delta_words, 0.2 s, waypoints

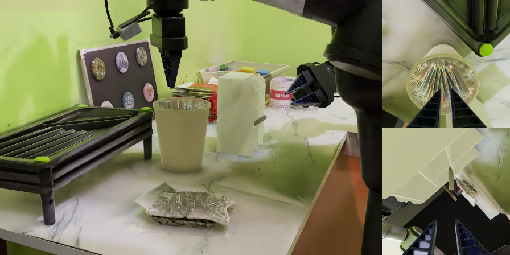R 245 247 1122, -81 24 -54, 49 78 -39, 27. L -45 190 1003, -3 100 2, -35 -3 94, 15. Camera 383, 0 28 96, 100 -1 0

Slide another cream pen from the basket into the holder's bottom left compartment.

R right 0 tipaway 0 open 1 L left 4 down 6 near 4 tipnear 1 close 1
